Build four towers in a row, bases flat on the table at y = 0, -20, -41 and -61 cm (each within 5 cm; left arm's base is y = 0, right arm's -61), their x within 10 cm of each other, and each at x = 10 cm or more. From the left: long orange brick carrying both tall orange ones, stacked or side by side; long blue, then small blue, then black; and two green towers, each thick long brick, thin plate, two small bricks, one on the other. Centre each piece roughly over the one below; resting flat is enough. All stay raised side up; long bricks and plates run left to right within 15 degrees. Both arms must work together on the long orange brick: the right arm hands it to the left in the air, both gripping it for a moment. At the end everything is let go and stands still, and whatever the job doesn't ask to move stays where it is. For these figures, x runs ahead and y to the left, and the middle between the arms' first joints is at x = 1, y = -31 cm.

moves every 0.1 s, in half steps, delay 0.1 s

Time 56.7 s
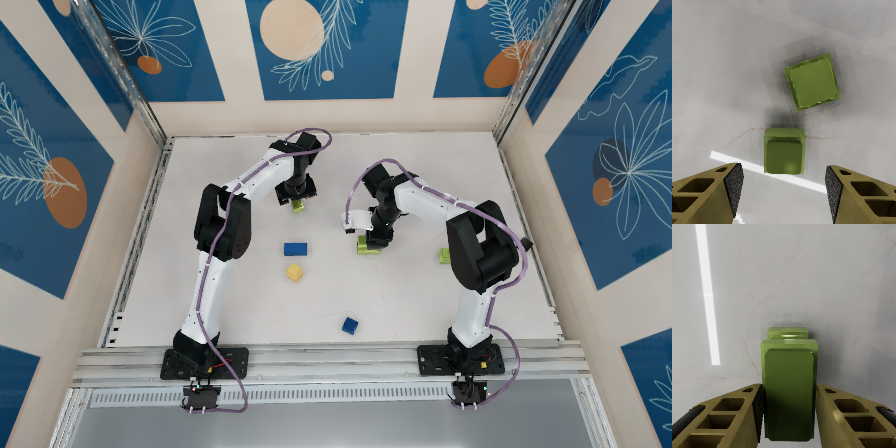C560 R522730369478598499498500600031 L470732405493598521594500533053

hold
R501510497 L503520503500502500500
R501520497 L507538508
R501528497502502499500 L502552499500504500500
R500530500 L499560490
R497522505 L498546486
R496512508 L500522494
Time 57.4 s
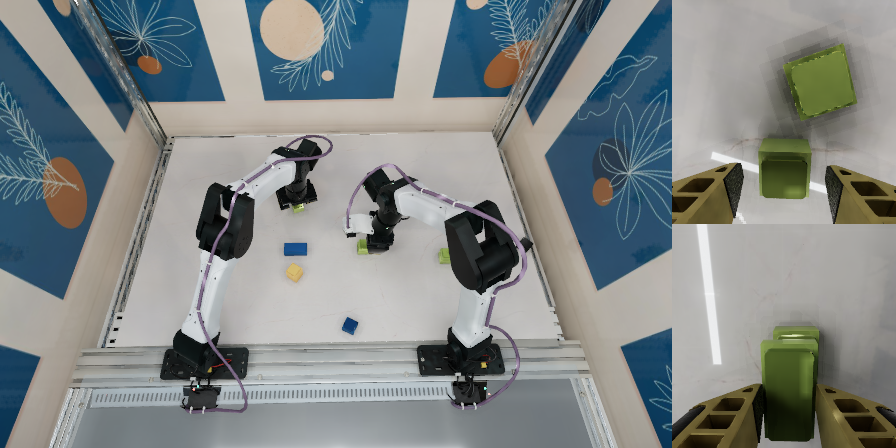C560 R523733367479598498498501600031 L470739404492598519595501532053

R494508508 L506500505505502496500
R497508505 L505496503
R499508503 L503498497
R499508503 L503498497
R500508500 L501498496
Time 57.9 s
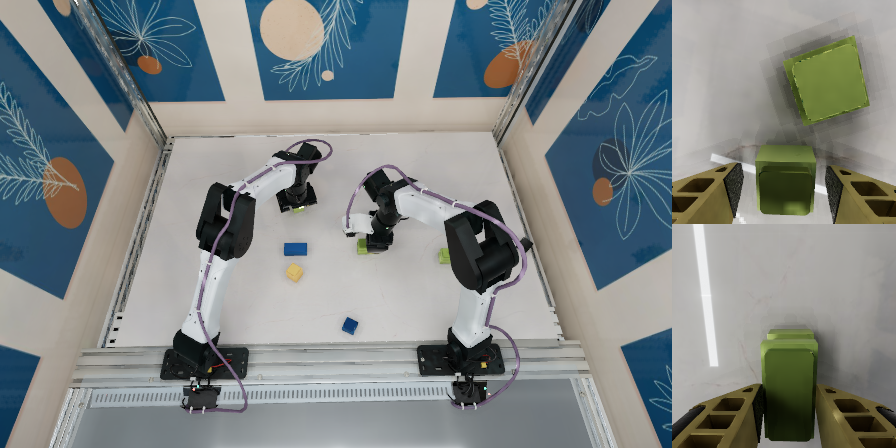C560 R523734368478597500498500600031 L470741404493598520595501532053

R500508500 L501494496
R502508499 L501494497499500498473
R502508499 L503496497499500498473
R502508499497500499524 L501496496499500498485
R502508499497500499524 L499496496500500500495
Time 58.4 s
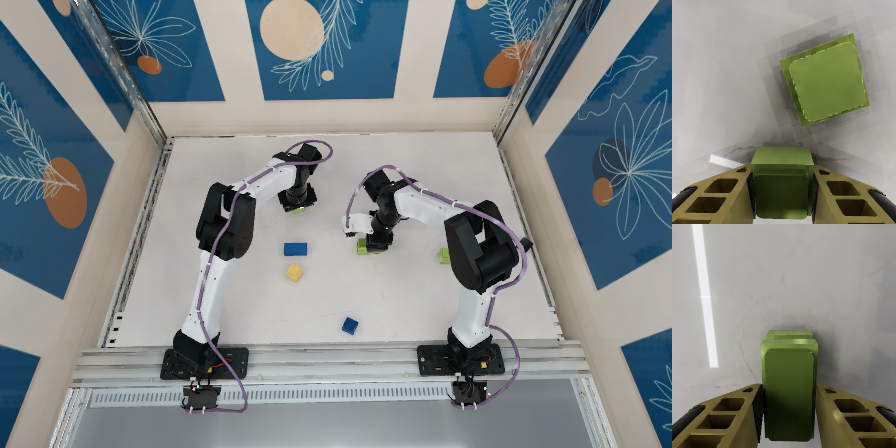C560 R523734369478597500499499600036 L470742404493598521595500531031

R502490499497500499514 L498480494
R500470500 L500464494
R500428500 L507428489498504501506
R499392498 L515390487497508499500
R492402467502508499500 L551380467499528498500
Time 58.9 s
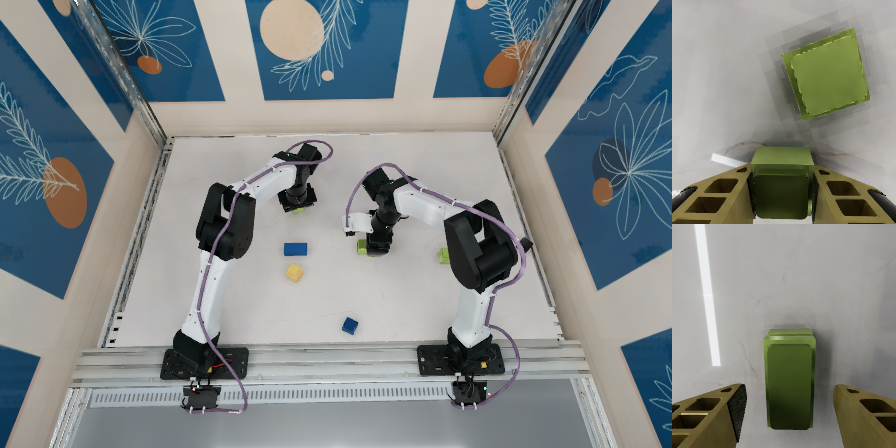C560 R523733368478598499499501600054 L470741404493598520595501531031

R489426432502514499500 L581388445497548499500
R480462370497526499500 L614406408494570500500
R471490333495536497500 L639416394491584499500
R464506318497546499500 L645420387493592498500
R454504332505556503500 L646416389496594495500
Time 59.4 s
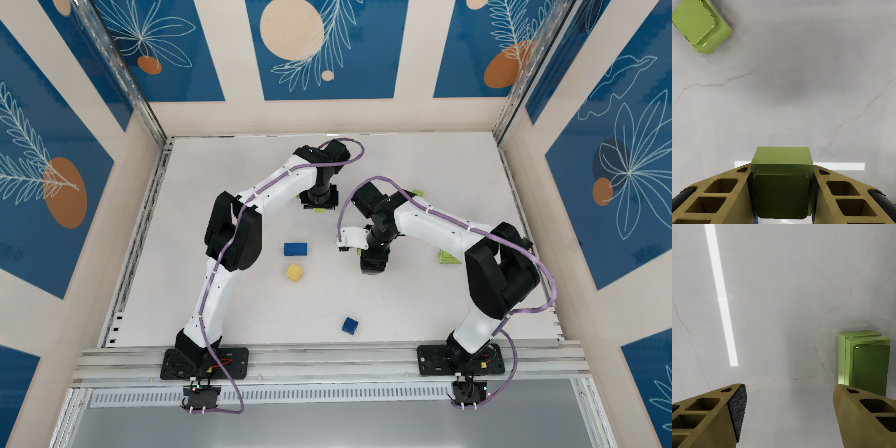C560 R519726347482598498507503600054 L491725392499598521600502494031

R451502350509562508500 L639438396498592494500
R448502361509566510500 L633464397499590496500
R459508404510558512500 L604516417497574499500
R467516441508552512500 L578560436496558501500
R479512486508540512500 L544580465494536502500
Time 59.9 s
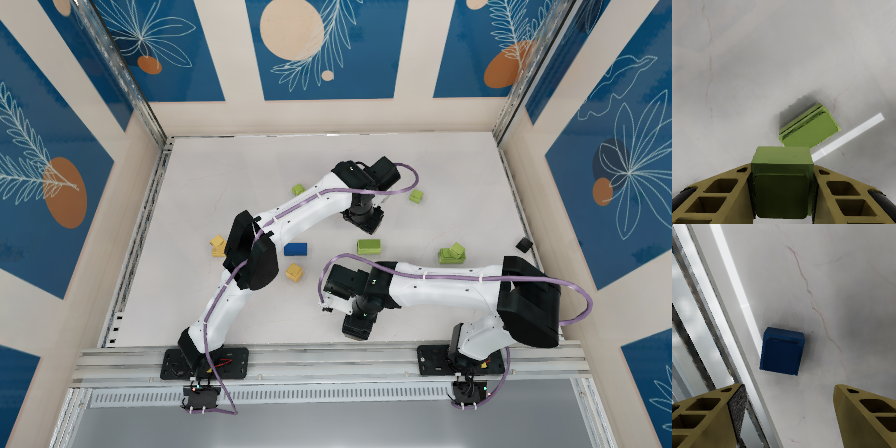C560 R511731313485599502529502596054 L519716371514597520580501440031

R481506506508528512500 L524576490494518502500
R483498512507516510500 L515548508497508497500
R487494511507508508500 L516528510498504494500
R490492507508504506500 L511522507
R492494507508502504500 L510516505
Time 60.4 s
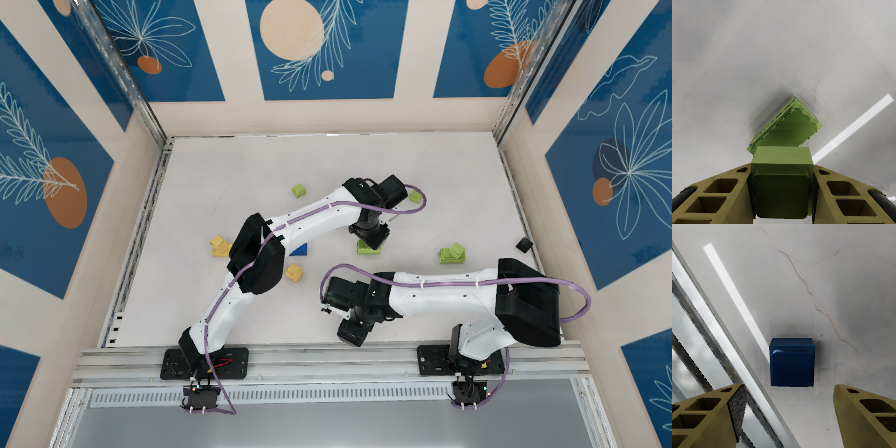C560 R510734312483598506543502590054 L522724368514597518572502431031

R494494506506500505500 L508514506495500497500
R494494506506500505500 L508514504495500497500
R495494504 L506514505
R495492504 L506510505
R496494501 L504502507
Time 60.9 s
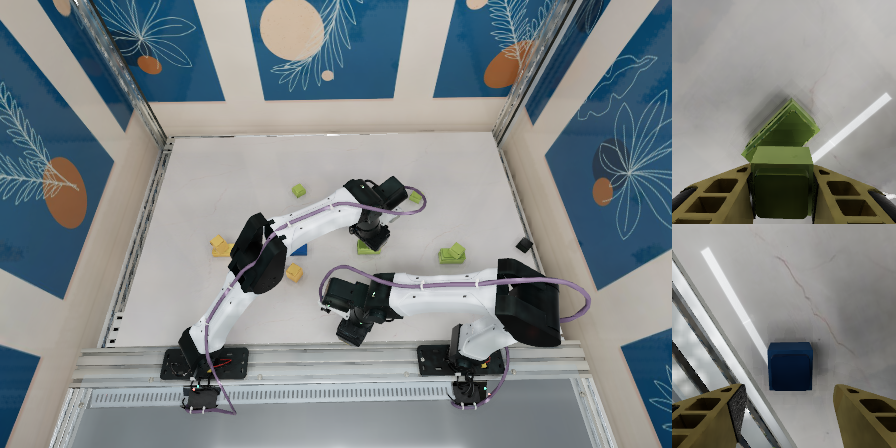C560 R510734313482598508544501590054 L523726367514598516572501430031

R498494501 L504496507
R498494501 L506494505
R498494501 L503494501
R498494501
hold
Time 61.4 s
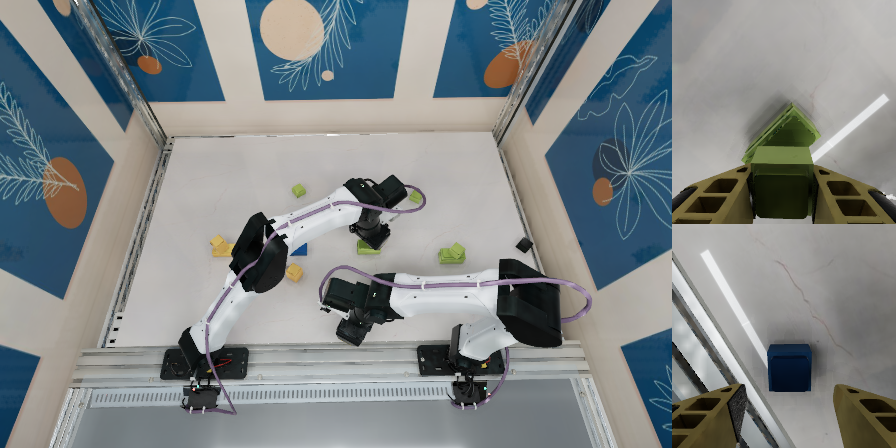C560 R509733313481598509544500590054 L524726368515598516572500431031

hold
hold
R492516502 L501512502
R485534507 L503524503500498500500
R491548505 L503534503
R504560501499498496500 L498544501
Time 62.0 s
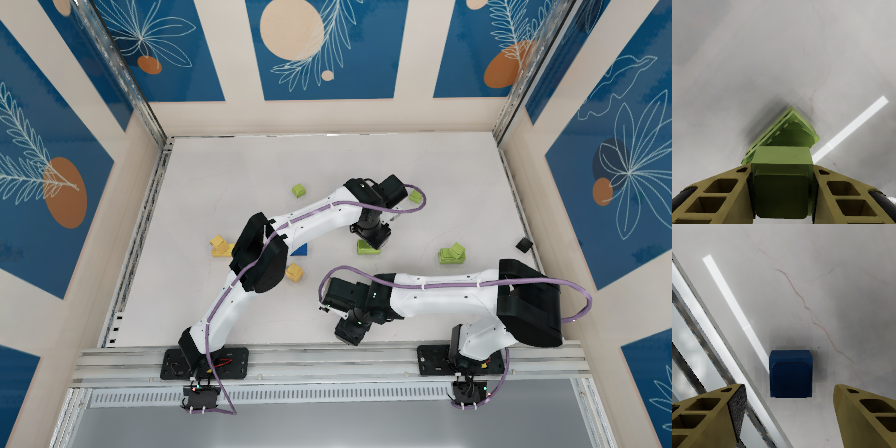C560 R508734313479597509544501590054 L524726369517597517572500431031

R508546500 L495542497
R501528502 L492534496495498504500
R495514504 L492524496
R497514503 L492518496
R501516502 L492518496
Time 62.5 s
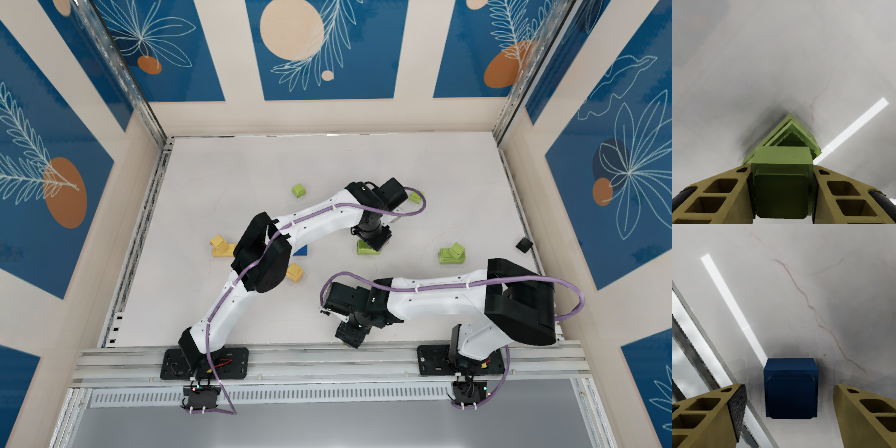C560 R508739313479597509544501590054 L525730369517597517572499430031

R503516501 L490518495
R502512499 L490518495
R502506499 L492514496
R500504500500498500472 L497504499
R500502500500498500472
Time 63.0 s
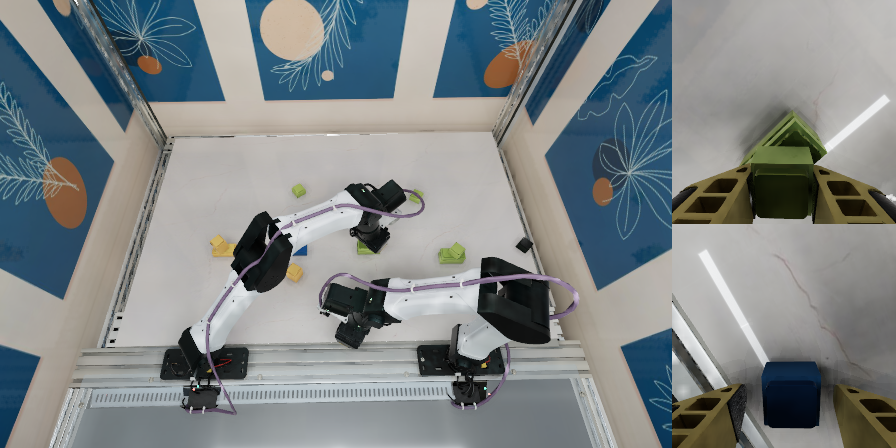C560 R509740313481598509543500590054 L524732369516598515572499431031

R500504500500500500486
R502504499 L499502498
R502496499 L499502498500498500523
R504488499 L499502498500500500523
R504466499499500498506 L500484500500500500514
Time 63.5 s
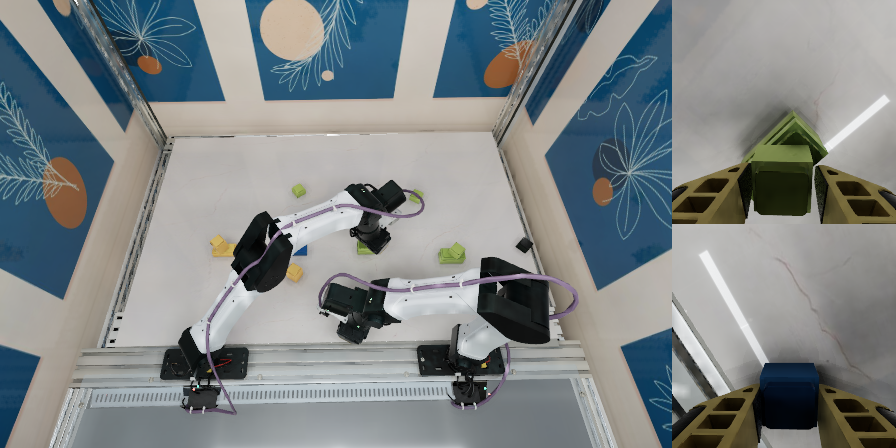C560 R508740313480598509543500591031 L524732369516598515572499431046

R502442499 L500468500
R494434508 L499424503
R488432516501504502500 L497384503
R478446538501508502500 L471380522502502499500
R472454557499512498500 L439400534501504502500
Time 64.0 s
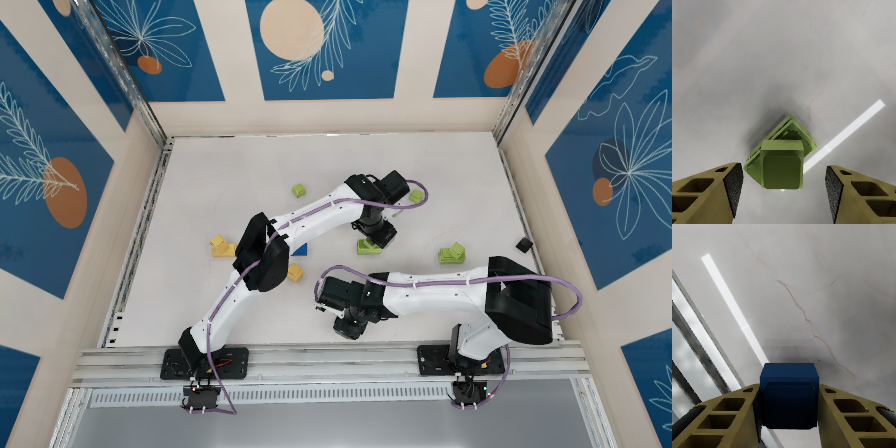C560 R506734315480597510543500590031 L527721371519596518573498431054

R452458582499514498500 L393464559499508504500
R442462596497516497500 L366492582504514501500
R437462601496516495500 L362500600510518493500
R436460602495516497500 L382482617522522483500
R435460600494516495500 L404468629531526473500
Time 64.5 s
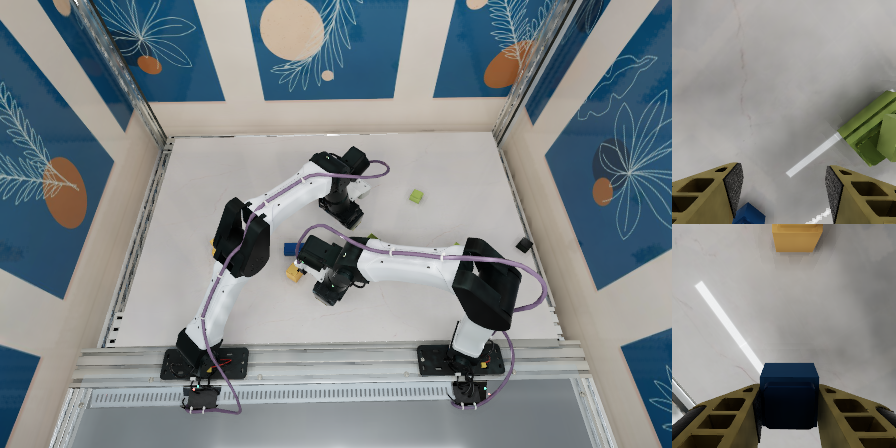C560 R493727335480597514554499584031 L501725385514598512574497433054

R441462598494518495500 L410470627534530475500
R442468596494518494500 L410474622532532475500
R448474594492518494500 L409478623533532477500
R456498581491518492500 L426486605528530483500
R467520567489518493500 L445500586521528487500
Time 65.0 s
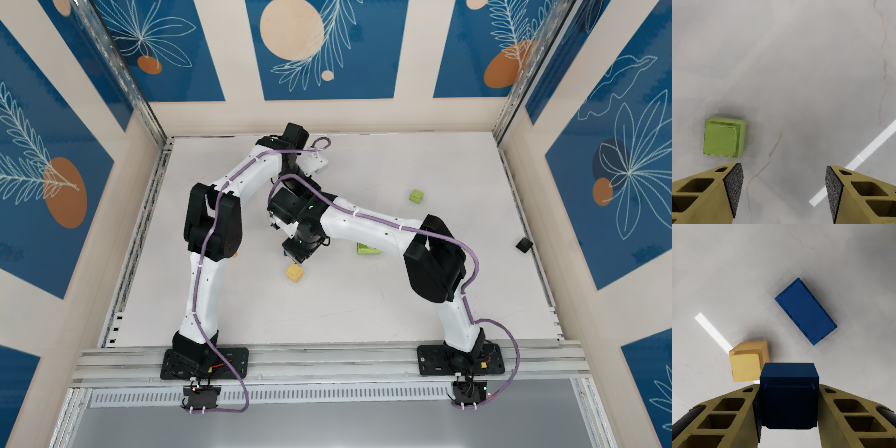C560 R477720357479596517562499578031 L479727408526594521570497429054

R485544538489514491500 L482514556516524491500
R496556520489512491500 L508516531512522492500
R505542503492510494500 L523506514513518494500
R503524501493508498500 L521504508511514495500
R502506499496506499500 L518504503507510496500
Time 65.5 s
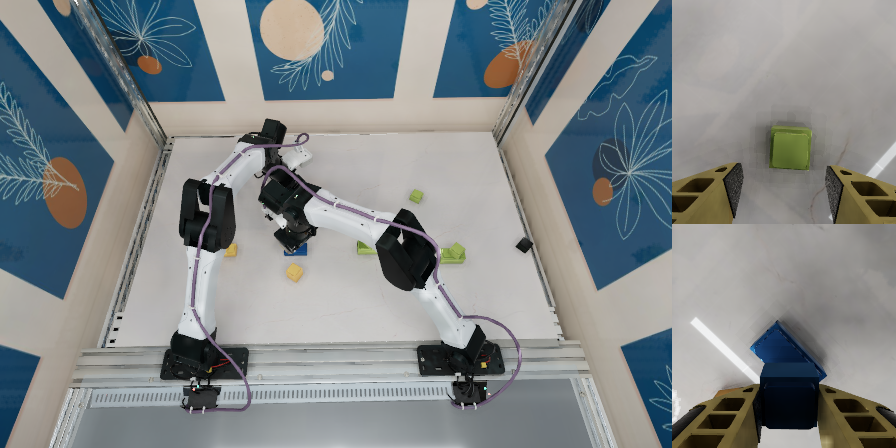C560 R472729367484598515567499575031 L468732419532591525565499424054

R502504499496506499500 L518496503505510496500
R502504499496506501500 L518490505505510496500
R502504499496506501500 L516490503505508496500
R502504499496506499500 L516490503505508496500
R502504499496506499500 L516490503506508498500
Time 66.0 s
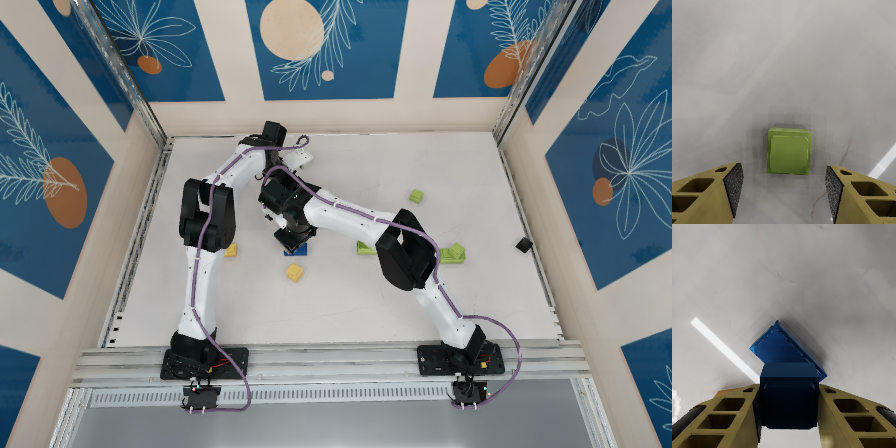C560 R472729367484598515567499574031 L469733419533591526564499423054

R502504499496506499500 L513490502506508498500
L511492503504506499500
L509492501
R500494500 L505492503
R499496498 L503494503
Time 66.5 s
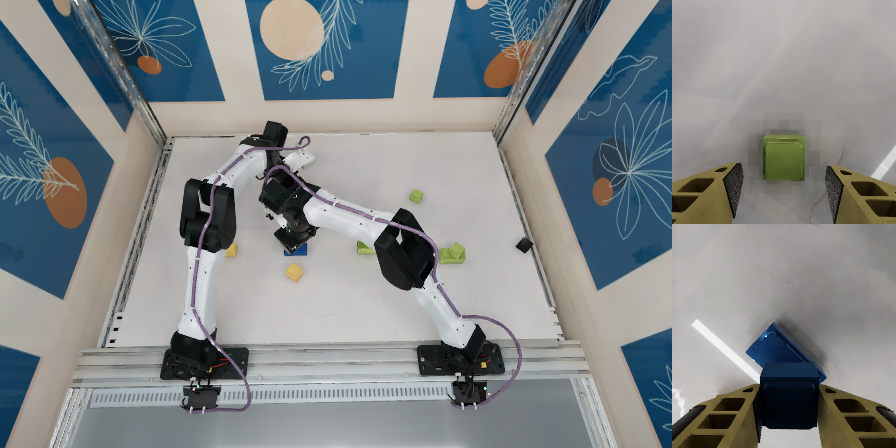C560 R472729367484598515569500572031 L470733419534590526561499421054

L501494504
L501494504
L499494504
L501496502
hold
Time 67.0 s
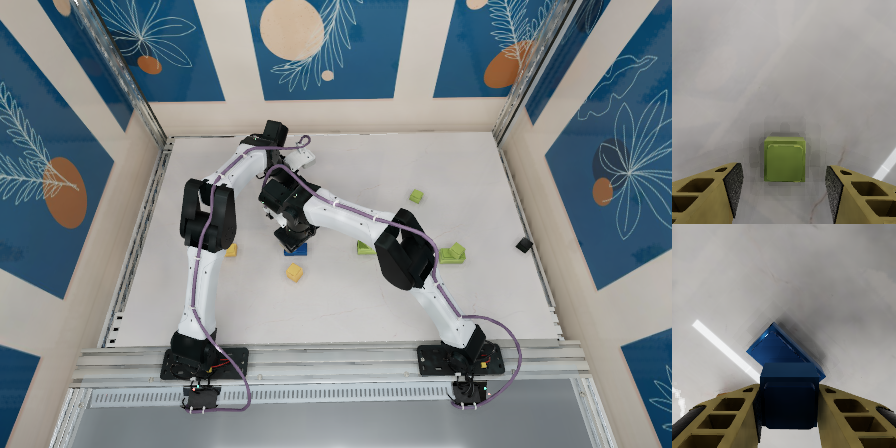C560 R472729367485598515569500572031 L471732419534590527561500421054

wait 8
R501510502
R503520501497500499500
R503528501
R504534501
R505528503
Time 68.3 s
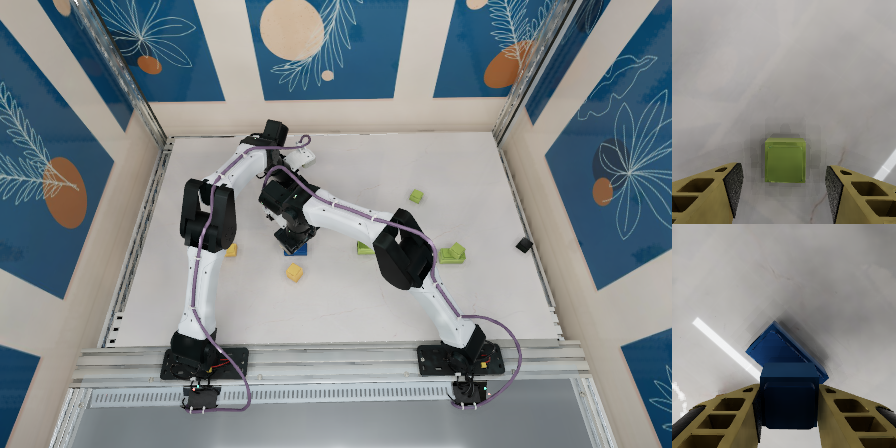C560 R472731367486598514569500572031 L471732419535590527561500421054

R503520503
R501516504
R501514504
R501514504
R501514504
R501512502
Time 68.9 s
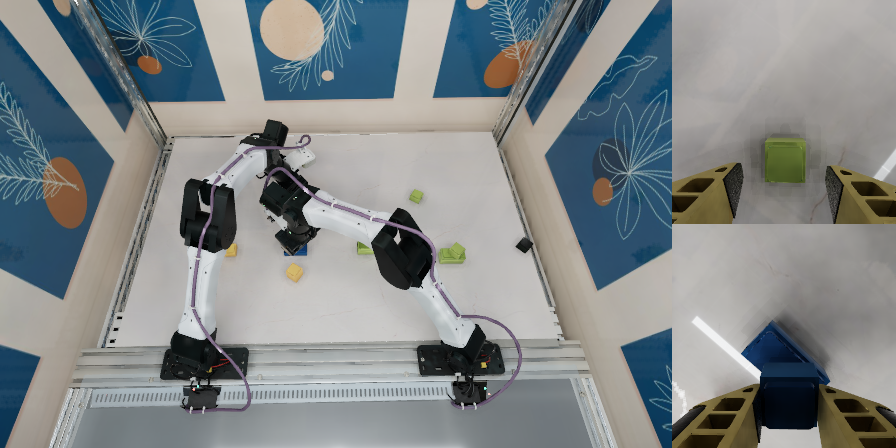C560 R472733367486598513569500572031 L471732419535590527561500421054

R501508502
hold
hold
hold
hold
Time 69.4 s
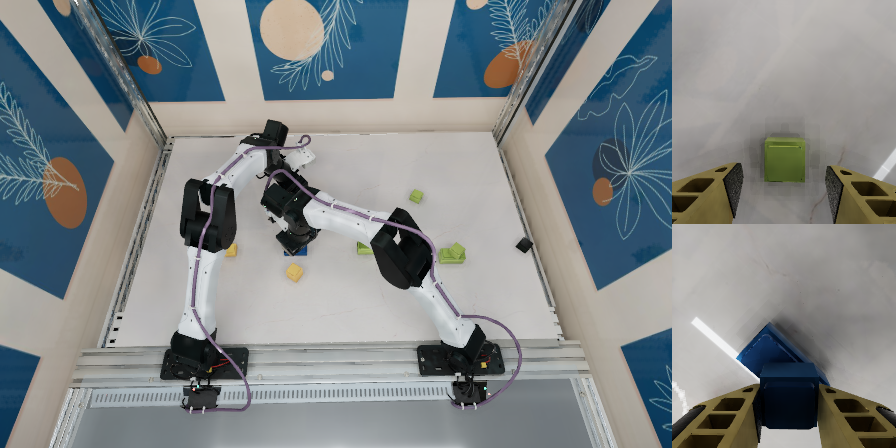C560 R472734367486598513570500572031 L471732419535590526561500421054

R500500500499500498524
R500500500499500498524
R500486500502500499514
R500468500
R503424501510502505500
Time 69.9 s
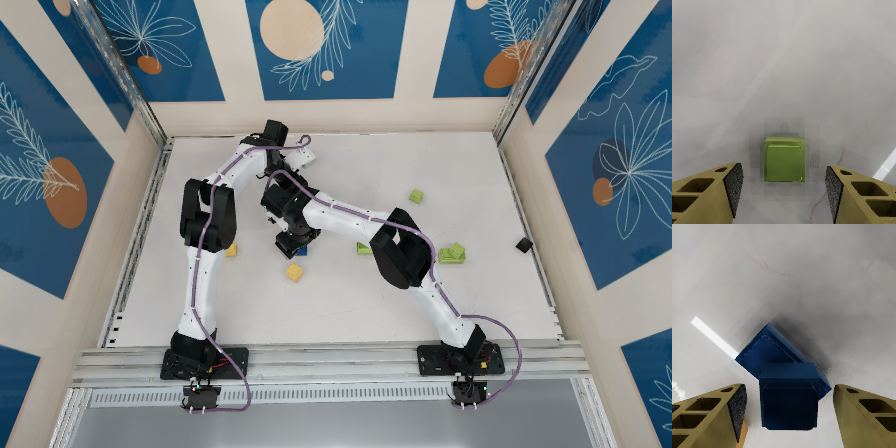C560 R473735367486598513570500572054 L471732419534590526561500421054

R502382506518504509500
R529370518518514511500
R553356534519526515500
R598382559517546514500
R643428575508562506500
